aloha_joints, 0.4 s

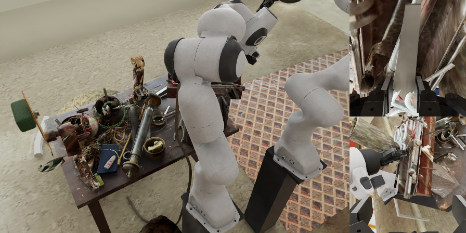R joints -97 58 97 -95 1 74 -83, 450 -332 449, -26 81 -52, 65 -25 -72, 85. L joints -105 -15 48 -129 39 96 -5, 349 -38 307, 26 48 -84, -92 39 -6, 23. Camera -470 640 1150, 59 -34 -73, -50 -86 -1
[-1.834, -0.263, 0.844, -2.246, 0.689, 1.680, -0.088, 0.27, -1.687, 1.009, 1.698, -1.652, 0.020, 1.287, -1.454, 0.99]

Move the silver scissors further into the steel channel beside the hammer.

[-1.844, -0.190, 0.873, -2.238, 0.664, 1.725, -0.097, 0.01, -1.687, 1.009, 1.698, -1.652, 0.020, 1.287, -1.454, 1.00]
